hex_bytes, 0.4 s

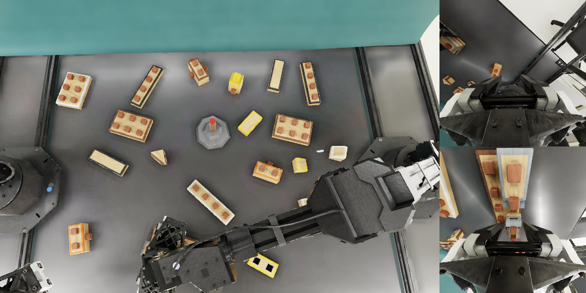R -125 674 -38, -23 97 8, -31 1 -95, 50. L -335 559 -100, -4 100 4, -80 0 -59, 50. Camera 704, 1 96 29, 100 -1 0

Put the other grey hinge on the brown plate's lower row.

7AD7D04C38048058042B26EA68A8C381D84FB142C8
